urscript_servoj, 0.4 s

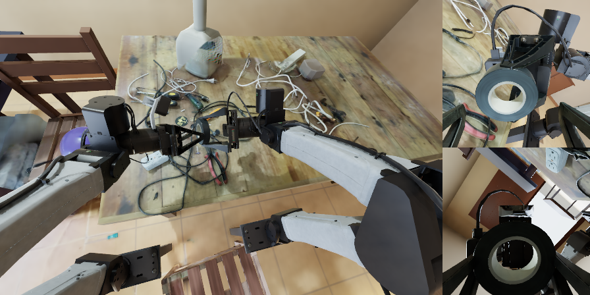R joints 4 82 42 0 -75 103, 289 -47 194, 14 98 -17, -78 0 -63, 71. L joints -17 80 41 13 62 -26, 281 -12 198, 14 -97 -21, -61 -26 75, 98. Camera 49 1 566, 43 -19 -88, -21 -97 11
servoj([0.0741, 1.4246, 0.7380, 0.0044, -1.3010, 1.7920]) # right
rq_move(70) # right
servoj([-0.2979, 1.3970, 0.7118, 0.2220, 1.0814, -0.4566]) # left
rq_move(0) # left

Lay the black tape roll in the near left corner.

rq_move(81) # right
servoj([-0.3498, 1.4413, 0.7125, 0.3235, 1.0021, -0.5301]) # left
